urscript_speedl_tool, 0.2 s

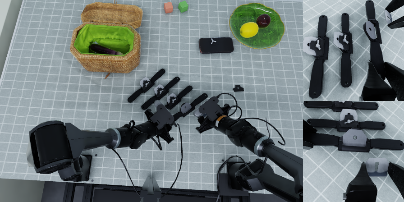R 206 824 211, -26 83 49, 78 -12 61, 44. L 71 827 177, 59 72 36, 59 -9 -80, 24. Camera 878, 0 95 30, 100 0 0

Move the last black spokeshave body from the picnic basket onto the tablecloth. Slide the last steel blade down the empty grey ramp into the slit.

speedl(in_tool([-0.020, -0.060, 0.014, 0.12, 0.21, 0.04]), a=5) # right
rq_move(155) # right
speedl(in_tool([-0.029, 0.013, 0.036, 0.10, -0.02, 0.07]), a=5) # left
rq_move(253) # left
